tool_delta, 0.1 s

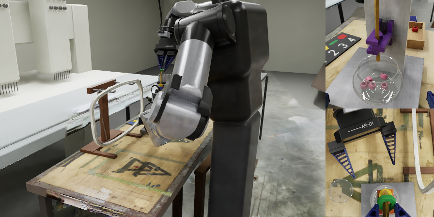R 0 210 1237, -23 76 -61, -93 1 36, 16. L -11 405 1140, 4 21 98, 100 0 -4, 95. Camera 497, 0 30 95, 100 0 0

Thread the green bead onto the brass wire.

R503500500500500500498 L500500500500500500501
